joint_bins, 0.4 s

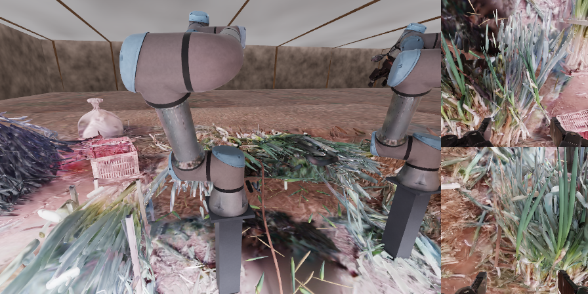R joints 46 -127 110 -95 -70 -42, 375 -501 563, 49 0 -87, -4 100 -2, 88. L joints 73 -126 112 -103 -82 -15, 372 518 561, 49 0 -87, -2 100 -1, 76. Camera -711 627 628, 93 -19 -32, -20 -98 0

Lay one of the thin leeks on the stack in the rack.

128 128 128 128 128 128 255 163 181 127 96 105 144 153
